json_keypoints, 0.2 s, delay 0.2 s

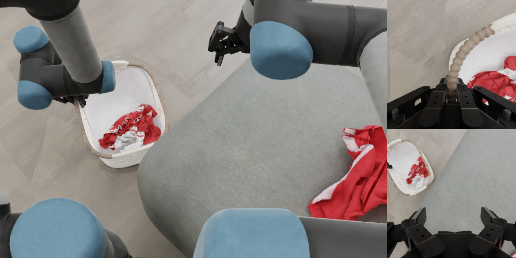R 443 280 158, 0 16 -99, 57 -81 -14, 85. L 287 724 -260, 14 -12 -98, 76 -62 18, 7. Camera 10 -2 812, 36 34 -87, 69 -73 0
{"right": {"points": [443.5, 259.8, 276.8, 413.4, 322.1, 165.6, 472.9, 237.1, 151.2]}, "left": {"points": [270.1, 738.3, -142.3, 297.0, 716.1, -257.9, 276.7, 732.6, -262.7]}}

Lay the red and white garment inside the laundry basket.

{"right": {"points": [443.5, 259.8, 276.8, 413.3, 322.1, 165.6, 473.0, 237.0, 151.2]}, "left": {"points": [269.6, 738.2, -143.0, 311.7, 703.5, -255.0, 260.8, 744.9, -267.1]}}
